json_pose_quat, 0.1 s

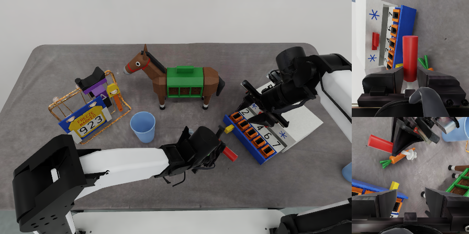R 309 -194 187, 13 46 -88, 52 72 46, 45. L 252 -139 87, 43 -65 -63, -48 43 -77, 22. Camera -5 8 695, 52 -1 -85, -1 -100 0
{"right": {"position": [0.309, -0.194, 0.187], "rotation": [0.005, -0.281, -0.927, -0.247], "gripper": 0.045}, "left": {"position": [0.252, -0.139, 0.087], "rotation": [0.088, -0.330, 0.840, -0.423], "gripper": 0.022}}

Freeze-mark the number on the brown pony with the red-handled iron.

{"right": {"gripper": 0.046}, "left": {"position": [0.281, -0.144, 0.092], "rotation": [0.078, -0.460, 0.733, -0.495], "gripper": 0.000}}
